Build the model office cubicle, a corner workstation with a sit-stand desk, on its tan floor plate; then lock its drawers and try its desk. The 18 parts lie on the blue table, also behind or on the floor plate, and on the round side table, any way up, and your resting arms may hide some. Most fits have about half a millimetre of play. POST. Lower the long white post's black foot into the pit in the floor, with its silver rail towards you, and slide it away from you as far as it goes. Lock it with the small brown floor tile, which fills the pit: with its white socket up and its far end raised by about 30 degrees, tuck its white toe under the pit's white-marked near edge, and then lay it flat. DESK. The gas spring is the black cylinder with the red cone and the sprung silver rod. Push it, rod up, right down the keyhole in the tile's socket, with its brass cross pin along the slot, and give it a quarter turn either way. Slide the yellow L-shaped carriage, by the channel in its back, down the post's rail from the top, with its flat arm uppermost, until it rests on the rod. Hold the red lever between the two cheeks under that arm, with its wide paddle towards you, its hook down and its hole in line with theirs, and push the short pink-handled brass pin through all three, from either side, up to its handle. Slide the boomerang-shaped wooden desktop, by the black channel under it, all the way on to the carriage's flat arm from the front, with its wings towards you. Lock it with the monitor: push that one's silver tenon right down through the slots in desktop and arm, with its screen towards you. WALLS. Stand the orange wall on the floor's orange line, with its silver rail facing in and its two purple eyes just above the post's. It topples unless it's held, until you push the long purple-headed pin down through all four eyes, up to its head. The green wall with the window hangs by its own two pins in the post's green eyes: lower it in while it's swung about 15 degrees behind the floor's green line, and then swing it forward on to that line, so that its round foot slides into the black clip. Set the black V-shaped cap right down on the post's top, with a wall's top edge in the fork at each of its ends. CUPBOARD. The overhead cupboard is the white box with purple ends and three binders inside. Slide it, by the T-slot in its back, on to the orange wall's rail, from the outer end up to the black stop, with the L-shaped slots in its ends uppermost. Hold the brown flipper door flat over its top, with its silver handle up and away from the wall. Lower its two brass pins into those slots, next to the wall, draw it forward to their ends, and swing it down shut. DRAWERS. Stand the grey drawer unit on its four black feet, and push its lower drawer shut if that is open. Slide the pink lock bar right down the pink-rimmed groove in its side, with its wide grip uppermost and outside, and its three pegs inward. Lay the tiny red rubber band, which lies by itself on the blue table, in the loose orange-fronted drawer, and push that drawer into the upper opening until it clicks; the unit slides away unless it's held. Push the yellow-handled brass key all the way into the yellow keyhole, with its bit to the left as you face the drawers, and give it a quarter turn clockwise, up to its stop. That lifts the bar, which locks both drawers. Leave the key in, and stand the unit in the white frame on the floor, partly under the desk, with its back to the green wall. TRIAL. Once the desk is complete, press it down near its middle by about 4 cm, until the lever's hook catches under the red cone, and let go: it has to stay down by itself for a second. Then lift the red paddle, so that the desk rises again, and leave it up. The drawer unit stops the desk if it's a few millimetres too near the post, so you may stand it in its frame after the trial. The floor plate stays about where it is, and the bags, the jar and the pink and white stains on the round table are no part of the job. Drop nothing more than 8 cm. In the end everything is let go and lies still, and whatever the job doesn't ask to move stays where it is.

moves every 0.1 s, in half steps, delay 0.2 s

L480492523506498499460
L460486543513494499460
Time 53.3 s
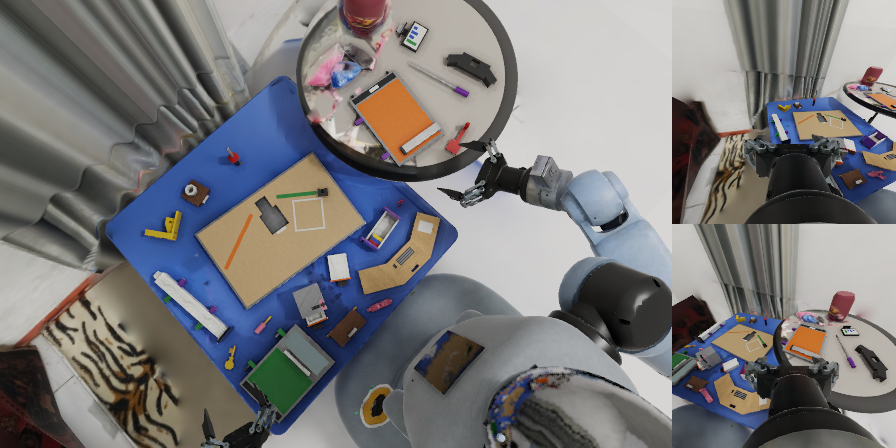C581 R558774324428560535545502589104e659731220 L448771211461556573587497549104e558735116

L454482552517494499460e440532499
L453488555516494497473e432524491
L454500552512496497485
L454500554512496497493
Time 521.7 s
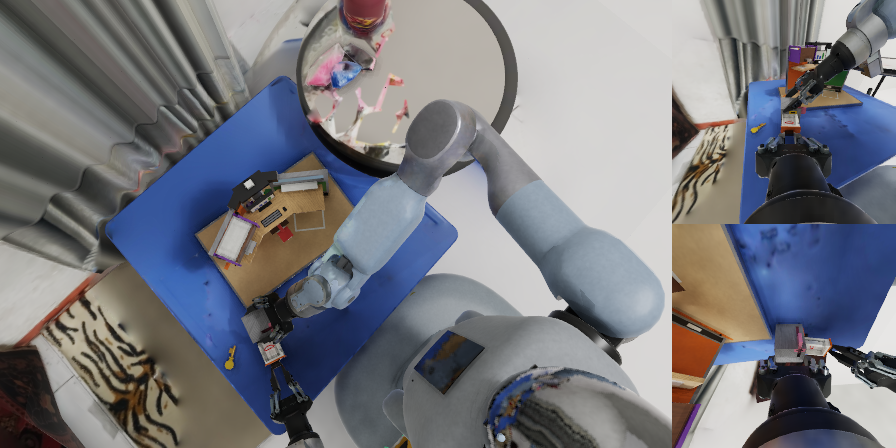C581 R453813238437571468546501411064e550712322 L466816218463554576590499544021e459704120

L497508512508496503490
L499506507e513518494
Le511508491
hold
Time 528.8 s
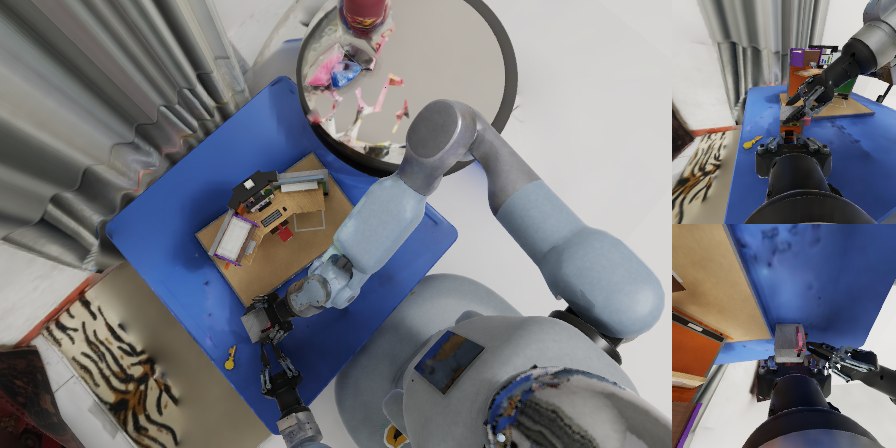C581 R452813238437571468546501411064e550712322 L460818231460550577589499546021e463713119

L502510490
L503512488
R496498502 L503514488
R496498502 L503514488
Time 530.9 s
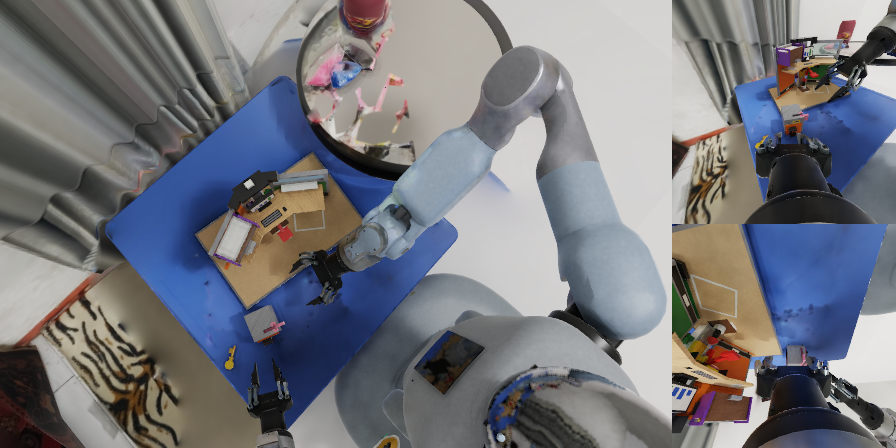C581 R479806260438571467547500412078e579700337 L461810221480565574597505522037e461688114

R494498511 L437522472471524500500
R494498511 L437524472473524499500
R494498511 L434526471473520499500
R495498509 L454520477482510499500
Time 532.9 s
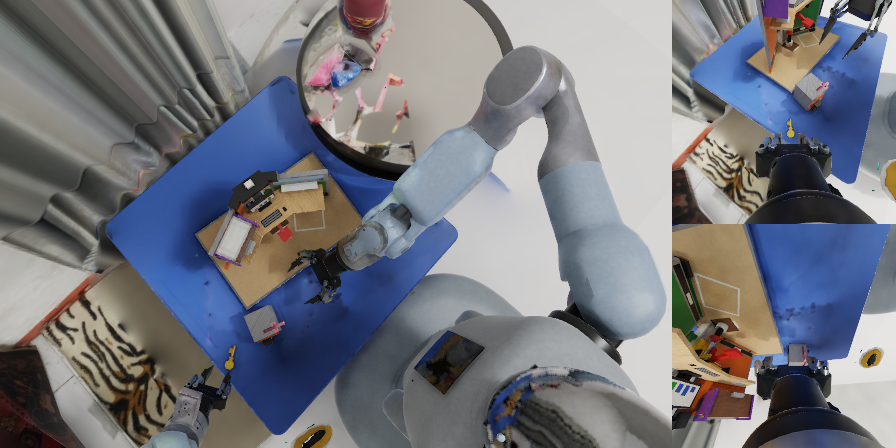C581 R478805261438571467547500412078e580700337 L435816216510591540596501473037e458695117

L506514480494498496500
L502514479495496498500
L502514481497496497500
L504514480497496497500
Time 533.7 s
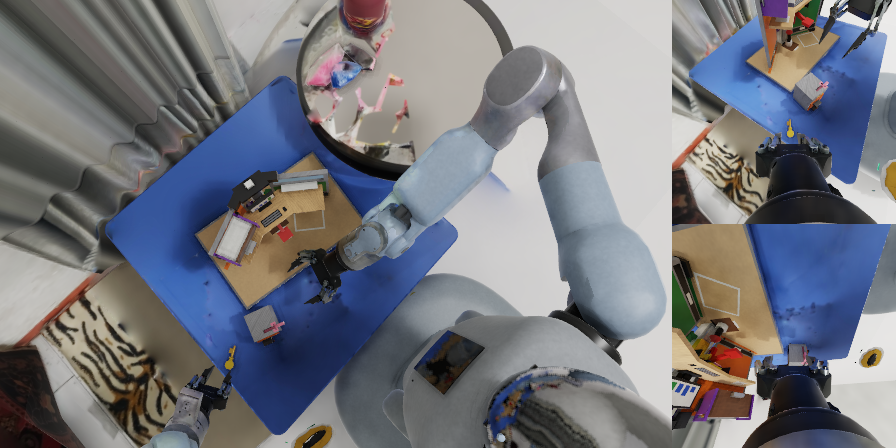C581 R478805261438571467547500412078e580700337 L436816216510591540596501473037e458695117

L505514478494496496500
L503514479495496498500
L504514480
L506514480495498498500
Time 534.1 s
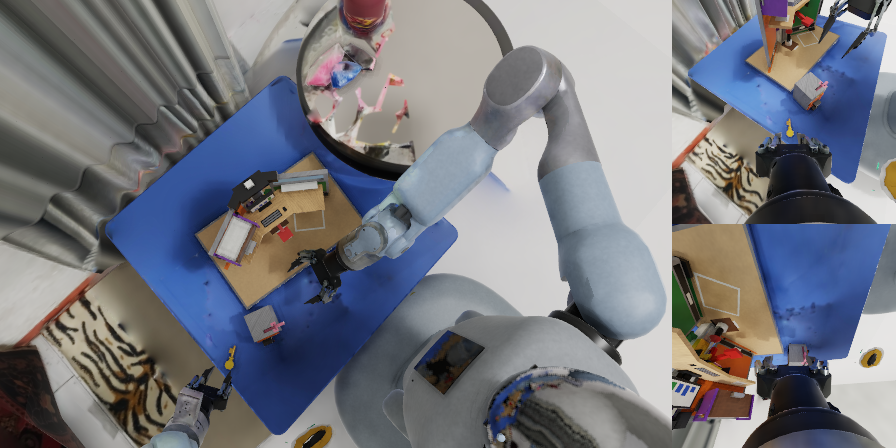C581 R478805261438571467547500412078e580700337 L436816215510591540596501473037e458695117

L505514478494498496500
L505514478494498496500
L502514479495496498500
L504514480497496497500
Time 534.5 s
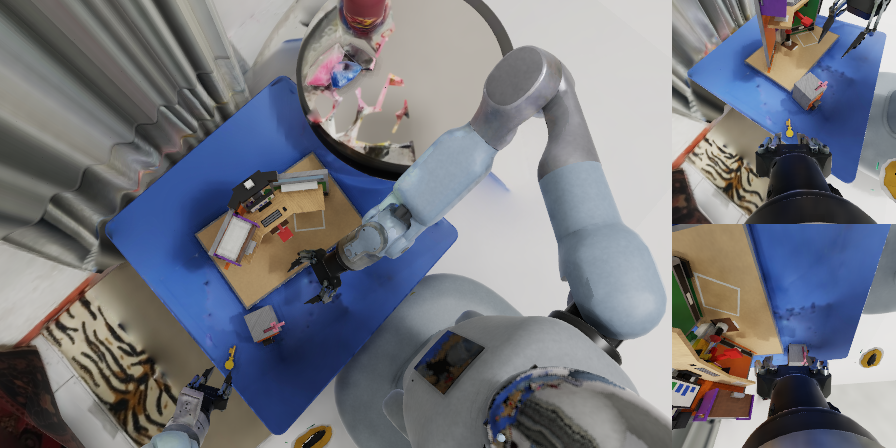C581 R478805261438571467547500412078e580700337 L436816215510591540596501473037e458695117

L504514480497496497500
L505514478495496498500
L505532482493496499500
L509546487492496497500
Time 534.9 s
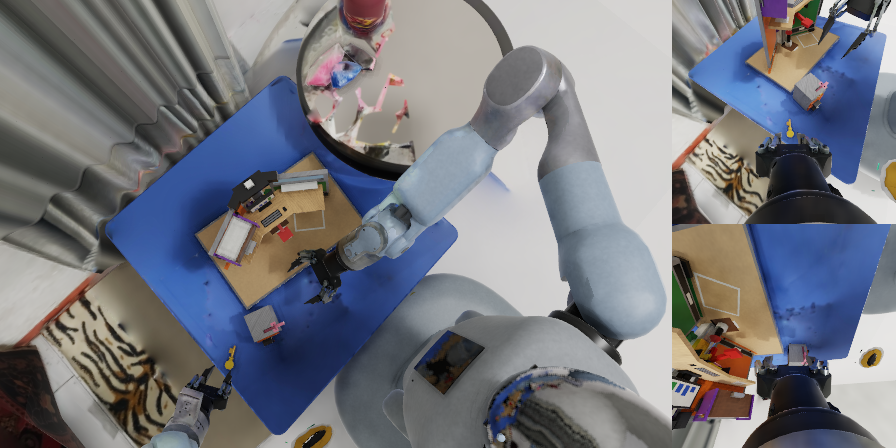C581 R478805261438571467547500412078e580700337 L436816216510591541596501473037e458695118

L514550487494496496500
L509544485495496498500
L508538483495496498500
L509532485494496496500
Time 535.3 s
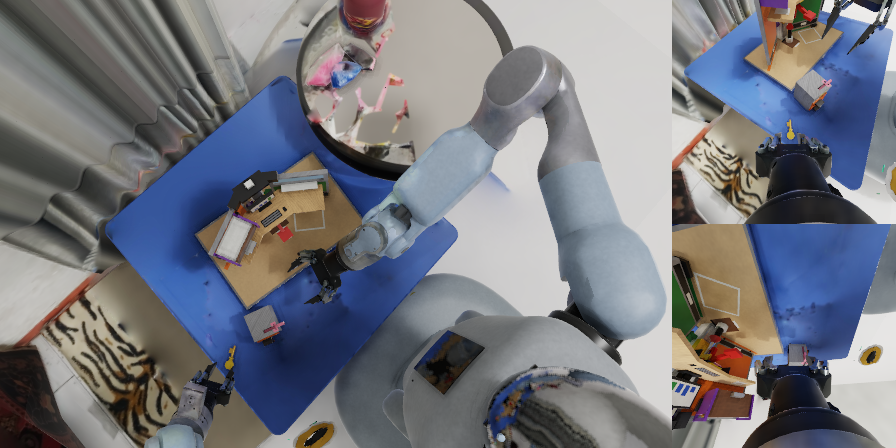C581 R478805261438571467547500412078e580700337 L436820217509591540596502474037e458698119

L507530481494498496500
L507530481495498498500
L505524482495496498500
L507524481494496496500
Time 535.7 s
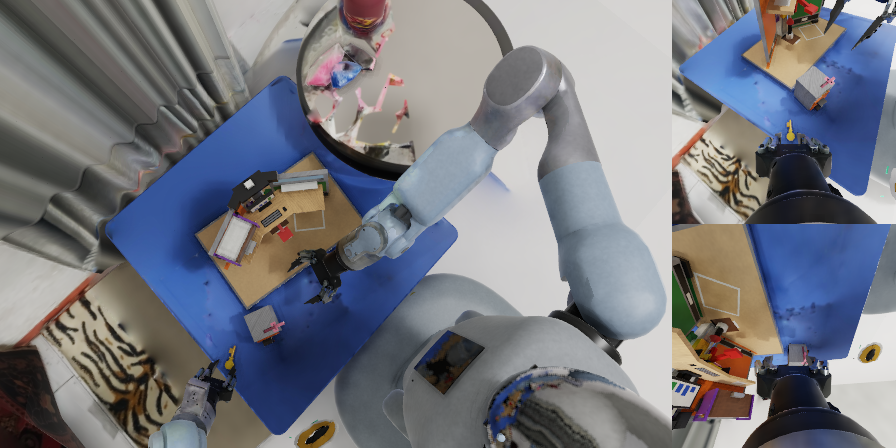C581 R478805261438571467547500412078e580700337 L436824218509591540596502474037e457702120

L507526481494498496500
L507526481495498498500
L506520480495496498463
L505518478495496498463
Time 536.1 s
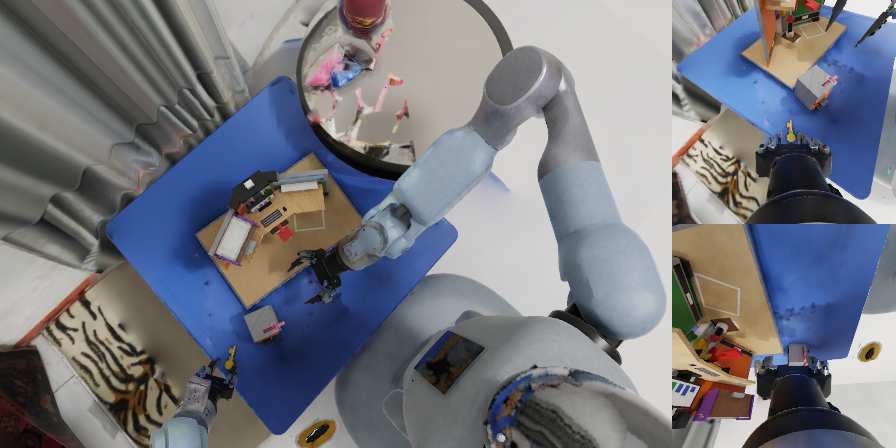C581 R478805261438571467547500412078e580700337 L437826219509591540597501474037e457703121

L507518477494498496474
L507516477494498496494
L506516480495498498500
L506514480495496498500
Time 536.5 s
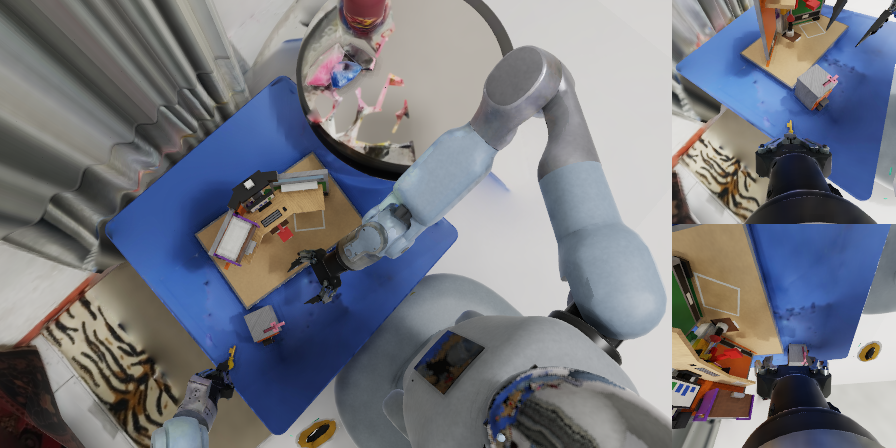C581 R478805261438571467547500412078e580700337 L437826219509591540597501474000e457704121

L506514480495496498500
L508516479494498496500
L507516477494498496500
L505516478495498498500
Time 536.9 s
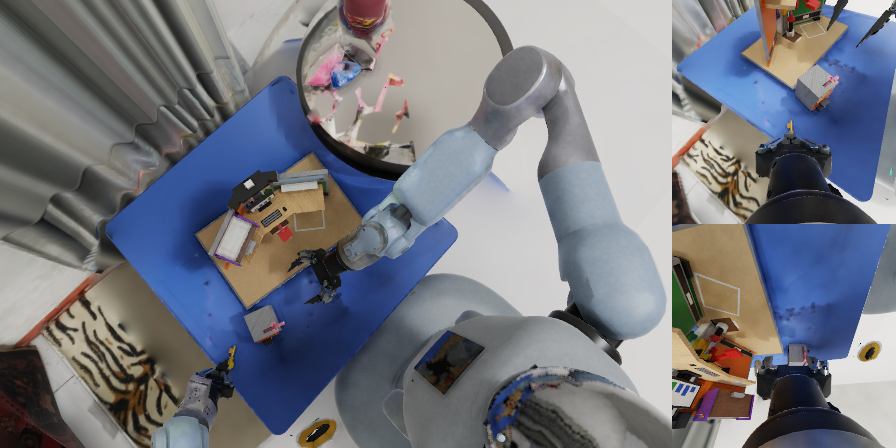C581 R478805261438571467547500412078e580700337 L437826219509591540597502474000e457704121

L505514478495496498500
L505514478495496498500
L507516477495498498500
L506516475495498498500
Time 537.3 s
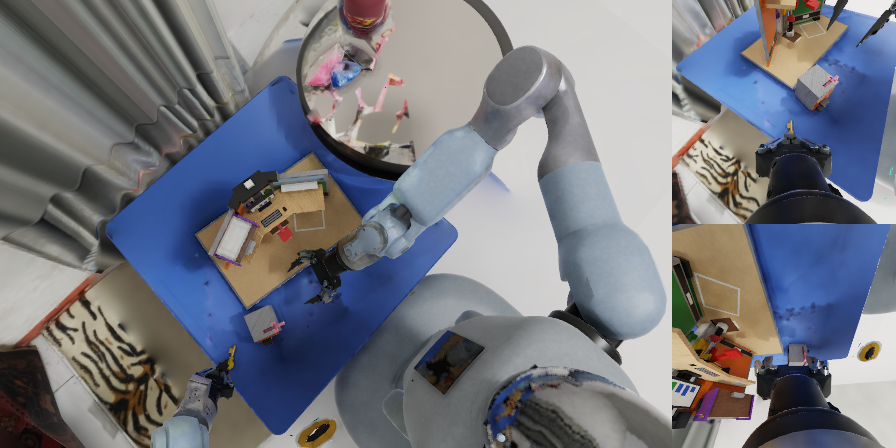C581 R478805261438571467547500412078e580700337 L437826220509591540597502474000e457704122

L507516477494498496500
L506516475494498496500
L504516476495496498500
L505514478495496498500
L507514477495498498500
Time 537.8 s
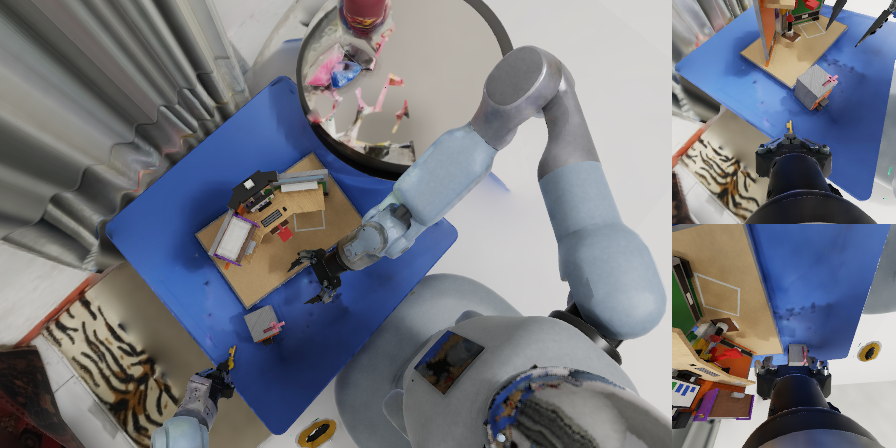C581 R478805261438571467547500412078e580700337 L437826219509591540597501474000e457704121

L507514477494498496500
L507516477494498496500
L501508488497498499500
L498502496500498500500
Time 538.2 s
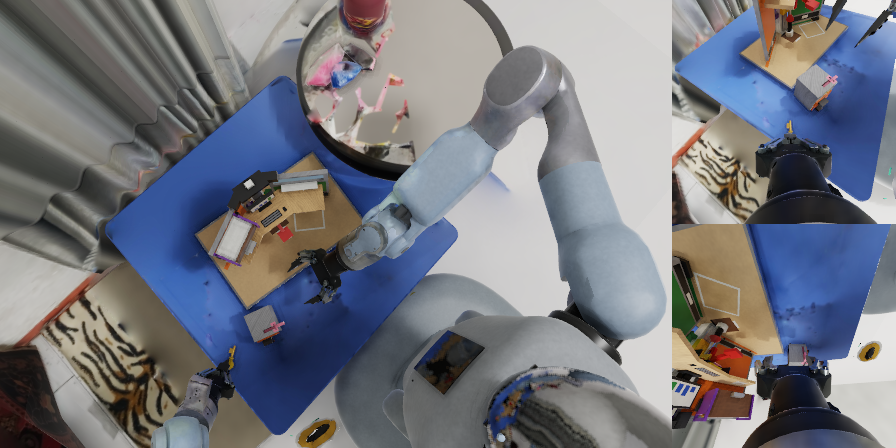C581 R478805261438571467547500412078e580700337 L437826219510591540596501474000e457704121

L502502495
L505508487
L505512482
L504514480
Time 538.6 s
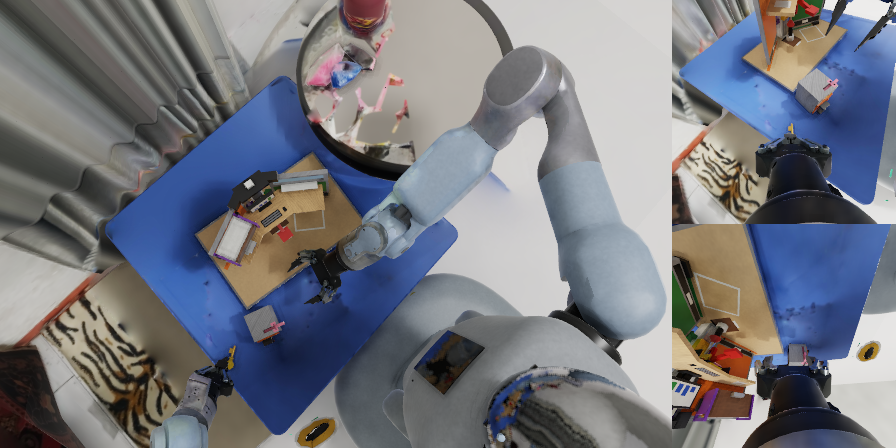C581 R478805261438571467547500412078e580700337 L436825221509591542596503473000e457704122

L503514479
L503514479
L504514480
L504514480
L503514479
L503514479
L504514480
L504514480
L503514479
L503514479495498498538
L504514480495498498538
L504514480495498498530
L503514479495498498512
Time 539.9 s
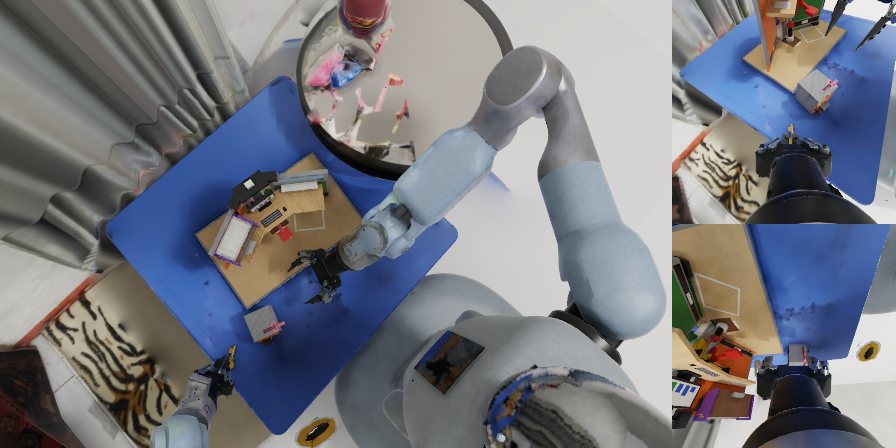C581 R478805261438571467547500412078e580700337 L436825222509590542596503473017e457704122

L505514478495498498500
L506514480495496498500
L506514480495496498500
L505514478495498498500
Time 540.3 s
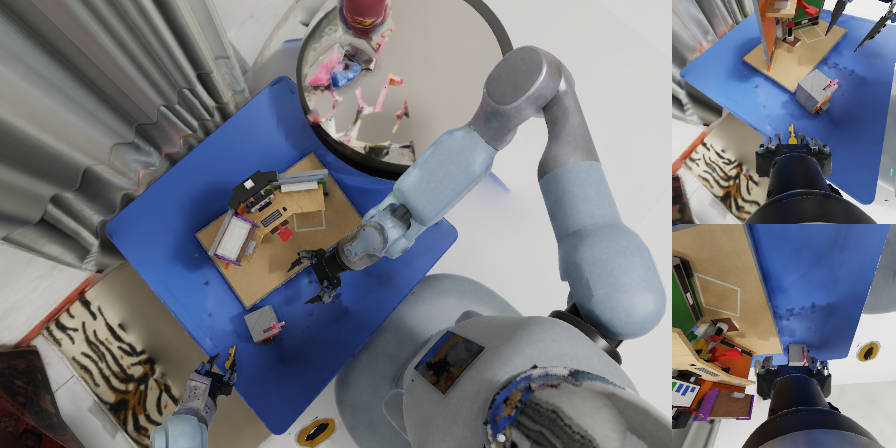C581 R478805261438571467547500412078e580700337 L436825222509591542596503473038e457704122

L505516478494498496500
L505516478494498496500
L503516477495496498500
L505514478495496498500
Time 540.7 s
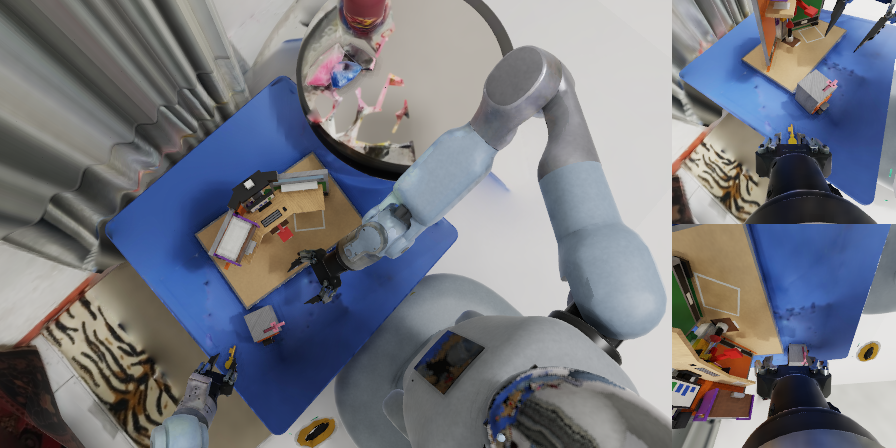C581 R478805261438571467547500412078e580700337 L436825222509591541596503473038e457704122

L506516480495498498500
L505516478495498498500
L505514478495498498500
L505514478494496496500
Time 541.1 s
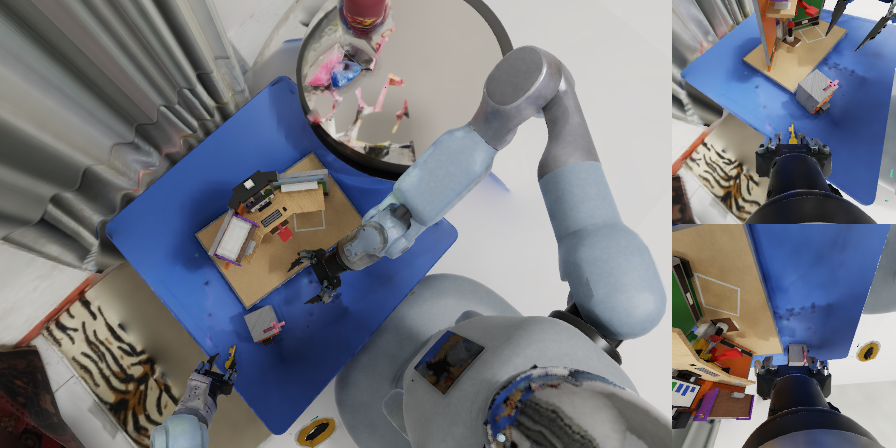C581 R478805261438571467547500412078e580700337 L436825222508591542596503473038e457704122

L505516478494496496500
L505516478495498498500
L505514478
L506514480497498497500
L506514480497496497500
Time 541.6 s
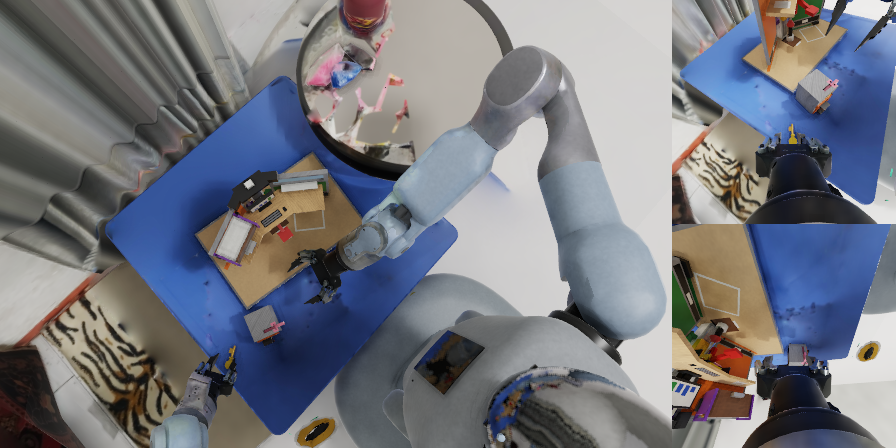C581 R478805261438571467547500412078e580700337 L436825222509591541596503473038e457704122

L504516476494496496500
L504516476494498496500
L503516477495498498500
L503514479495496498500
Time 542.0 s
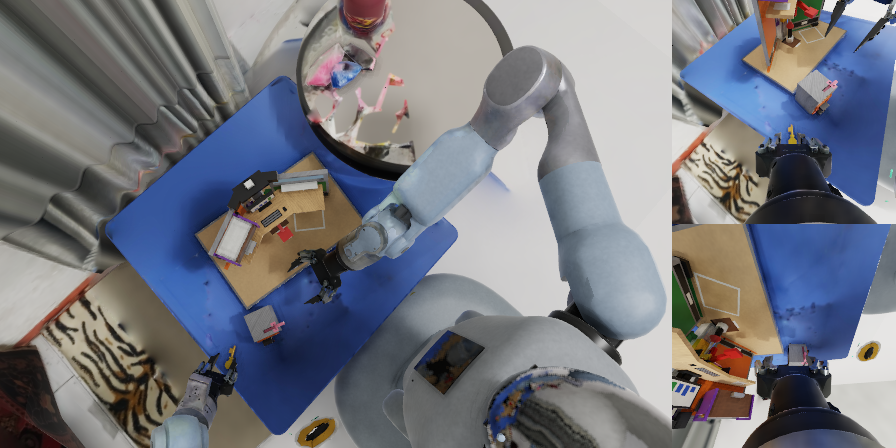C581 R478805261438571467547500412078e580700337 L437825222509590542596503473038e457704121

L505514478495496498500
L506516480495498498500
L505516478495498498500
L505514478495498498500
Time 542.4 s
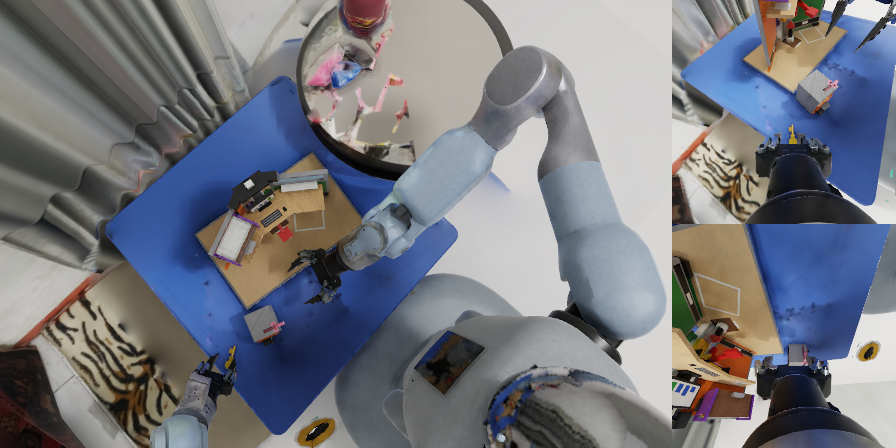C581 R478805261438571467547500412078e580700337 L436825222509590542596503473038e457703121

L502488475
L498462472497498499500
L498470468
L506494464494496496500
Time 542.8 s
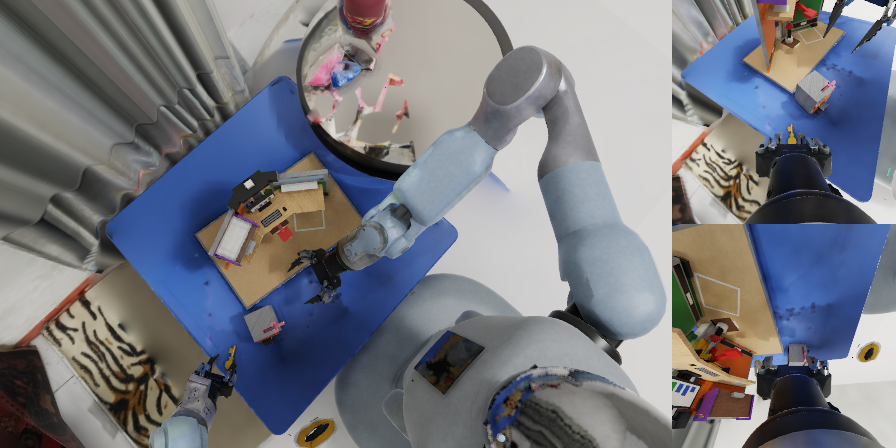C581 R478805261438571467547500412078e580700337 L436822221509590542596503473038e457702121

L509508463491496495500
L507510464491496495500
L506510464493496494500
L507510466494496496500
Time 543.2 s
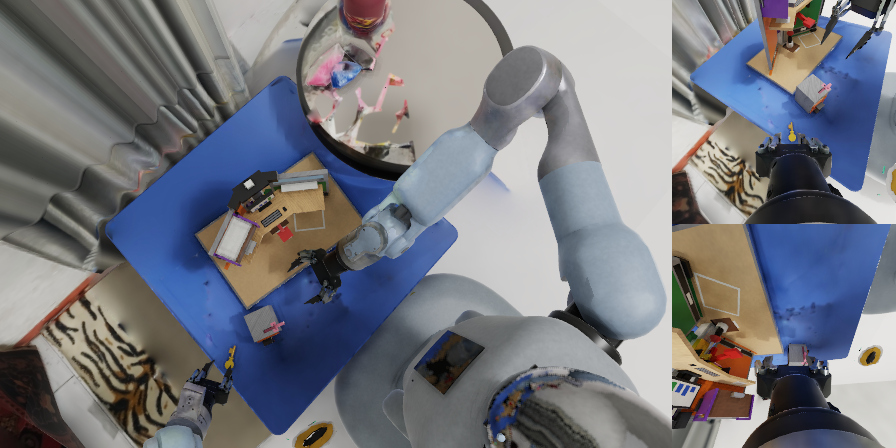C581 R478805261438571467547500412078e580700337 L435817218508591542596503473038e458697118

L506510464492496497500
L507512466491496495500
L507514472494496496500
L504514476495496498500
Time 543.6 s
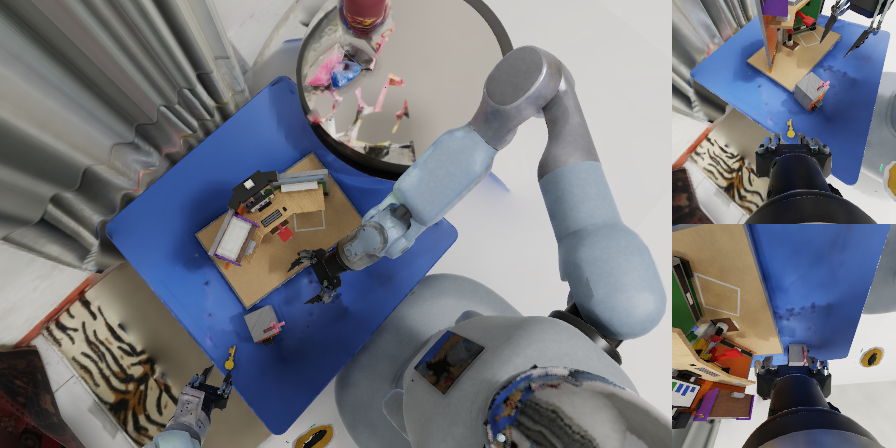C581 R478805261438571467547500412078e580700337 L436816216509591540596502474038e458695117

L504514476495498498500
L506514480494498496500
L505514478494496496500
L503514479495496498500
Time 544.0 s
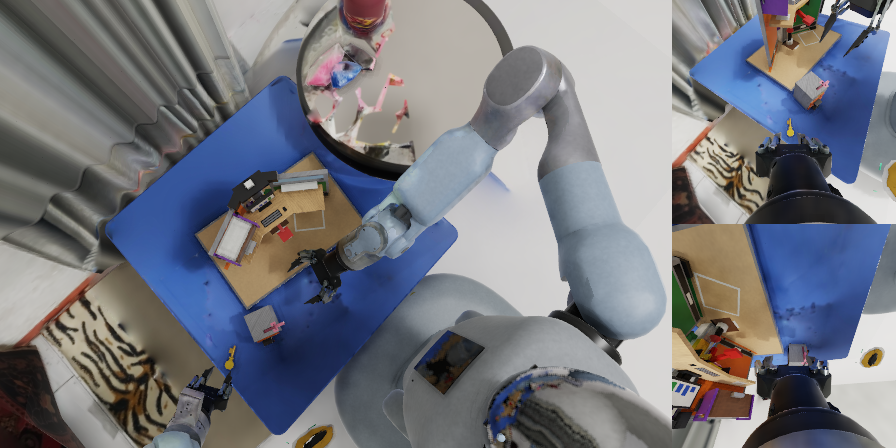C581 R478805261438571467547500412078e580700337 L436816215509591540596502474038e459695117

L503514479495496498500
L506514480495498498500
L505514478495498498500
L506514480494496496500
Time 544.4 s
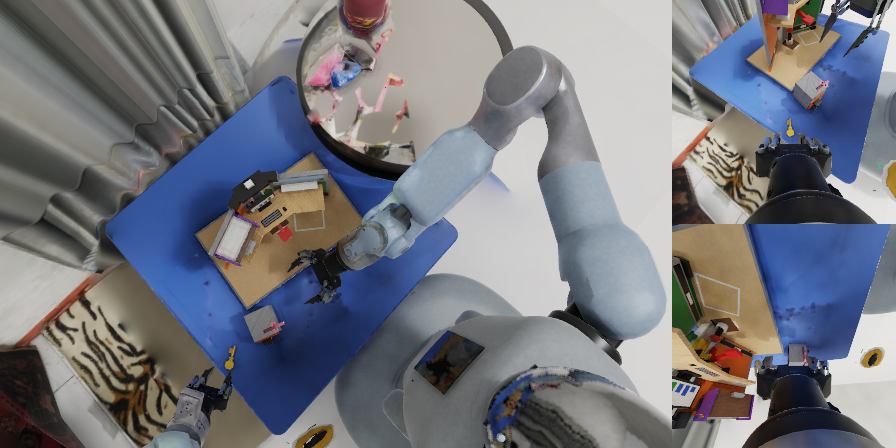C581 R478805261438571467547500412078e580700337 L436816215509591540597502474038e459695117

L506514480496496495500
L506514480497498497500
L503514479495498498500
L504514476495496498500
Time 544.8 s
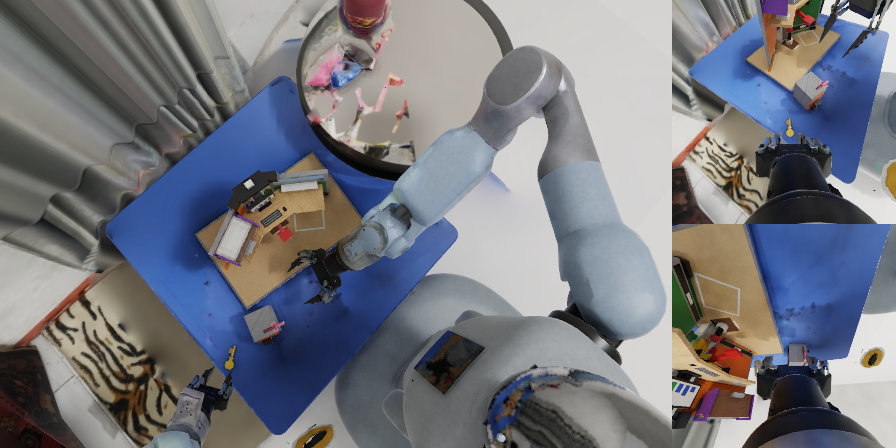C581 R478805261438571467547500412078e580700337 L436816215510591540597501474038e459695117

L505514478495496498500
L505514478494496496500
L506516480494498496500
L505516478495498498500
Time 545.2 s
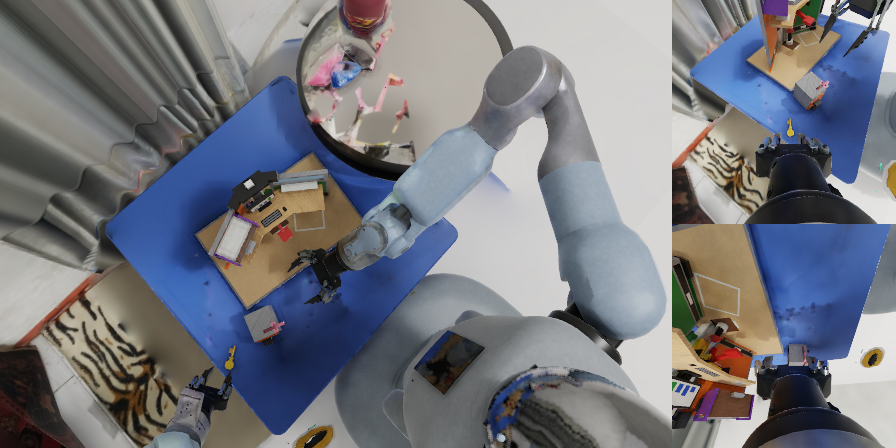C581 R478805261438571467547500412078e580700337 L436816215509591540597502474038e459694117

L504514480495496498500
L504514480495496498500
L506514480495496498500
L506514480496498495500
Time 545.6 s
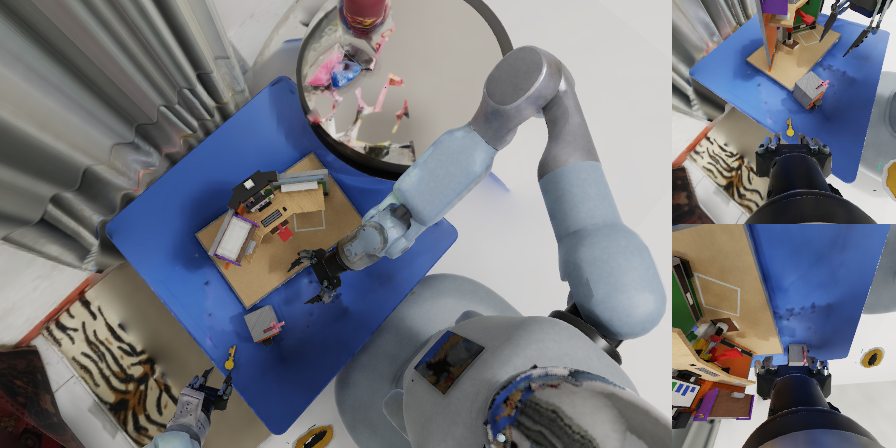C581 R478805261438571467547500412078e580700337 L436816215509591540597502474038e459695117

L507514477496498495500
L503514477495496498500
L505530487495496498500
L509544491494496496500
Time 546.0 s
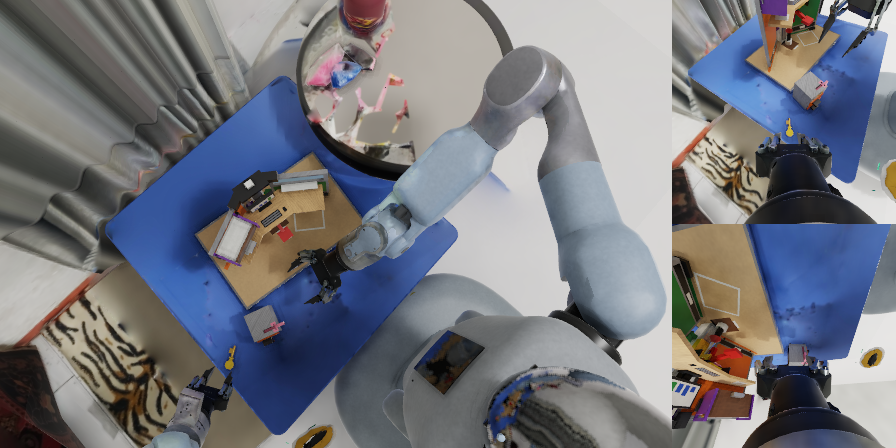C581 R478805261438571467547500412078e580700337 L436816215510591540596501474038e458695117

L511548491494496496500
L509542485495496498500
L507538481495498498500
L508534483494498496500
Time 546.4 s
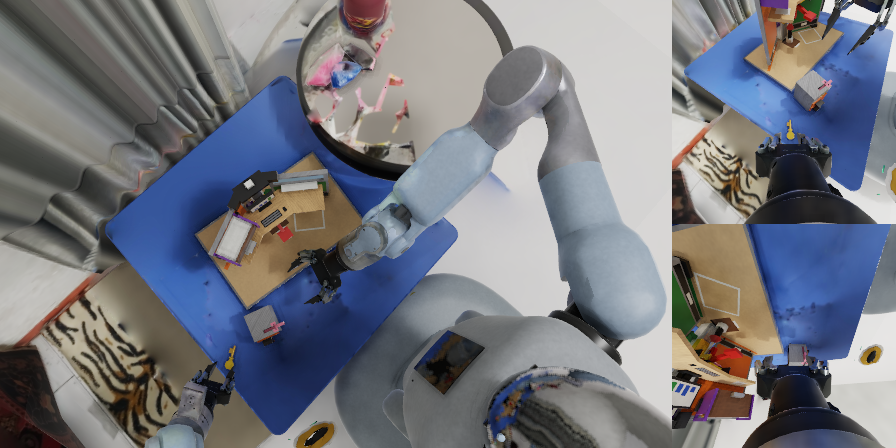C581 R478805261438571467547500412078e580700337 L436821217509591540597502474038e458699119

L508530483494496496500
L507528481495496498500
L506524480495498498500
L508526479494498496500
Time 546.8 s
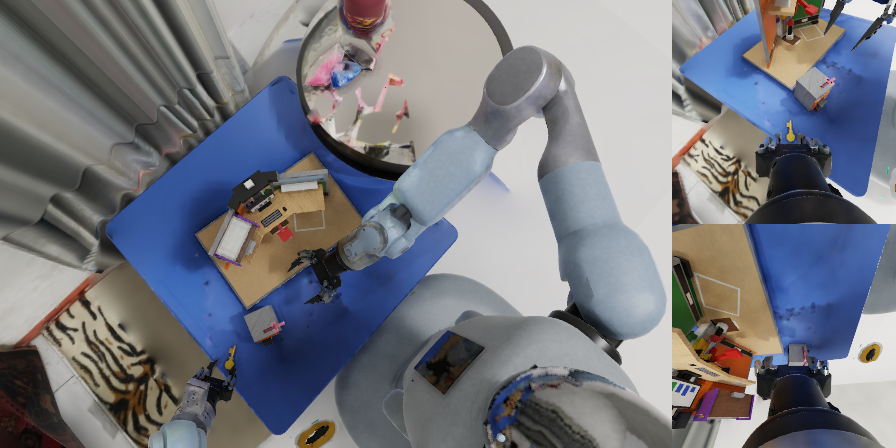C581 R478805261438571467547500412078e580700337 L437824219509591540597502474038e457702120

L507526481494498496500
L507526481495498498500
L507520481495496498462
L506518480495496498462
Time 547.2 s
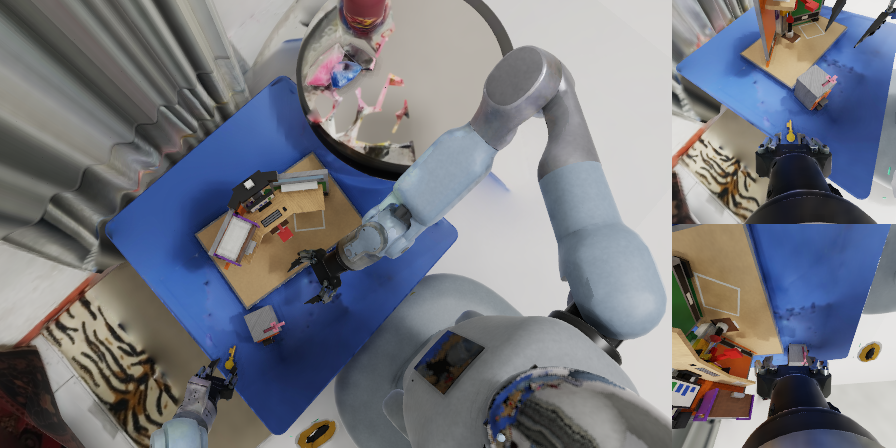C581 R478805261438571467547500412078e580700337 L437826219510591540596501474038e457703121

L508516479494498496474
L508516479494498496493
L505516478495496498500
L505516478495496498500
